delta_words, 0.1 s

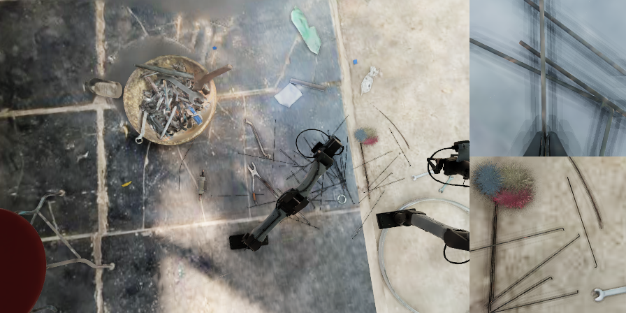R 877 1027 140, -5 87 49, 99 -2 15, 98. L 483 1325 233, 31 87 38, 77 1 -64, 3. Camera 1343, 0 99 14, 100 0 0

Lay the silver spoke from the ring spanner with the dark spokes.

R right 0 tipaway 0 L right 6 up 2 near 3 cw 1 tipright 1 open 11
